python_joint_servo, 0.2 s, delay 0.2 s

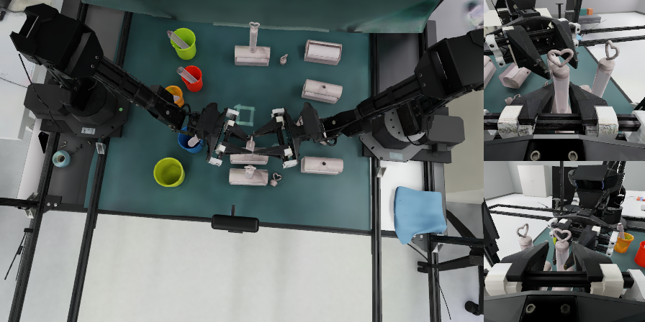R joints 16 8 55 -1 -61 -1, -119 -34 164, -28 96 -2, 96 28 0, 35. L joints -14 15 43 -1 -47 1, -119 -23 129, -23 -95 -19, -97 23 0, 17. Camera -315 -9 901, 20 1 -98, 8 -100 1
right.servo_j([0.271, 0.138, 0.956, -0.016, -1.070, -0.010])
right.gripper.move(0.035)
left.servo_j([-0.240, 0.258, 0.743, -0.012, -0.820, 0.015])
left.gripper.move(0.017)

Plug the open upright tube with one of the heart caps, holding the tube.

right.servo_j([0.269, 0.138, 0.952, -0.015, -1.071, -0.011])
right.gripper.move(0.036)
left.servo_j([-0.240, 0.258, 0.743, -0.012, -0.819, 0.013])
left.gripper.move(0.040)
